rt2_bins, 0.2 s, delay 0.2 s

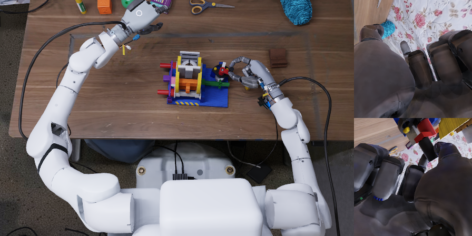R 522 -162 139, 23 84 -50, -96 26 0, 15, tips -53 -156 227, -53 -178 227, -25 -142 130, -7 -151 124, 12 -154 121. L 673 89 262, 55 -38 -74, 62 -41 67, 37, tips -55 142 227, -56 189 228, -20 146 129, -1 148 123, 18 153 118. Camera -14 54 1279, 29 -1 -96, -2 -100 0

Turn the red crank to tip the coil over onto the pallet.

0 128 127 127 128 128 128 203 127 130 129 128 128 128 128 128 128 128 128 128 128 128 128 128 128 128 128 128 128 153 128 128 128 128 128 128 128 128 128 128 128 128 128 128 128
